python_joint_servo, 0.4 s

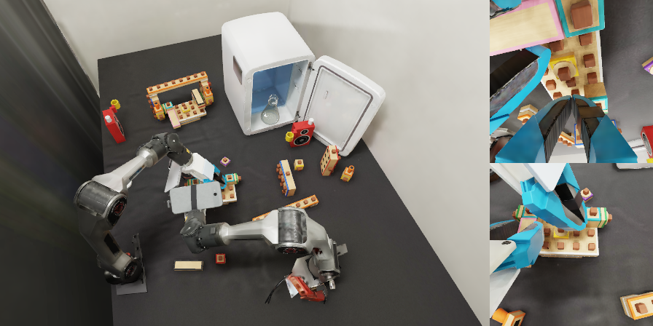R joints 68 113 -81 -59 64 -116, 256 105 72, 76 9 -64, 12 -99 0, 29. L joints 47 102 -74 -31 60 40, 283 9 77, -6 -47 -88, 99 -12 0, 0. Camera -191 -45 1030, 51 -3 -86, -3 -100 1
right.servo_j([1.181, 1.972, -1.417, -1.022, 1.109, -2.032])
right.gripper.move(0.029)
left.servo_j([0.815, 1.788, -1.290, -0.537, 1.056, 0.690])
left.gripper.move(0.000)

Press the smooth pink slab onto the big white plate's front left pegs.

right.gripper.move(0.000)
left.servo_j([0.801, 1.820, -1.249, -0.557, 0.987, 0.722])
